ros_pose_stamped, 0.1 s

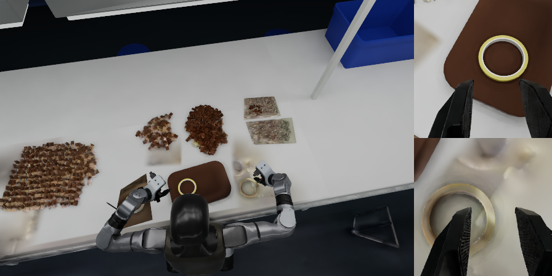R 289 -290 97, 46 40 -79, 64 -76 -1, 33. L 235 127 167, 47 -58 -67, -79 -61 -3, 35. Camera -115 -48 1217, 49 -1 -87, -4 -100 -1
right_pose: {position: {x: 0.2886, y: -0.2904, z: 0.0974}, orientation: {x: -0.890, y: -0.323, z: -0.300, w: 0.116}}
right_gripper: {position: 0.0333}
left_pose: {position: {x: 0.2345, y: 0.1272, z: 0.1674}, orientation: {x: 0.818, y: -0.408, z: 0.370, w: 0.168}}
left_gripper: {position: 0.0347}

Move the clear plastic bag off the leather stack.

right_pose: {position: {x: 0.2899, y: -0.2909, z: 0.0993}, orientation: {x: -0.890, y: -0.322, z: -0.303, w: 0.115}}
right_gripper: {position: 0.0339}
left_pose: {position: {x: 0.2287, y: 0.0654, z: 0.1254}, orientation: {x: 0.820, y: -0.454, z: 0.304, w: 0.172}}
left_gripper: {position: 0.0340}
